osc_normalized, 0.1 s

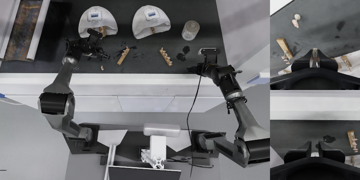R 331 -249 97, 53 3 -85, -6 100 1, 14. L 415 246 59, 43 -20 -88, 41 91 0, 9. Camera -44 40 852, 31 2 -95, 5 -100 0

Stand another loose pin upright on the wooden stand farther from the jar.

[0.000, 0.000, 0.000, 0.000, 0.000, 0.000, 0.67, -0.012, -0.164, -0.013, -0.004, 0.000, -0.006, 0.95]
